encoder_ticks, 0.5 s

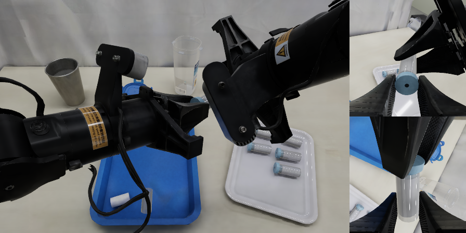R joints 37 75 -64 -4 45 -87, 285 -84 269, 50 36 -79, 63 46 62, 22. L joints -51 80 -40 11 -21 -28, 255 -39 272, 56 -78 -28, -73 -62 29, 24. Camera 19 -16 506, 68 0 -73, 1 -100 1
2472,2904,1323,2007,2555,1061,22,1469,2960,1592,2176,1811,1734,24

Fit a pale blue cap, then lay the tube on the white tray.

2473,2905,1323,2006,2555,1062,0,1476,3051,1674,2124,1484,1896,0
